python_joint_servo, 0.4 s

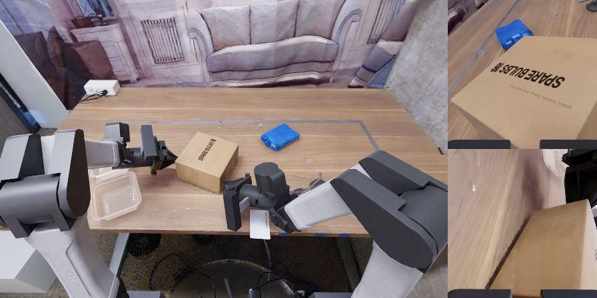R joints 34 104 34 44 -25 -78, 350 21 39, 45 80 -39, 52 12 85, 0. L joints 10 109 61 -6 67 73, 424 183 60, 38 -87 -31, -90 -27 -33, 0. Camera -62 24 622, 69 1 -72, 1 -100 -1
right.servo_j([0.590, 1.808, 0.595, 0.766, -0.428, -1.360])
right.gripper.move(0.000)
left.servo_j([0.176, 1.899, 1.059, -0.113, 1.175, 1.269])
left.gripper.move(0.000)

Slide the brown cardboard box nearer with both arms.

right.servo_j([0.594, 1.775, 0.582, 0.834, -0.459, -1.370])
left.servo_j([0.150, 1.873, 1.040, -0.130, 1.196, 1.260])
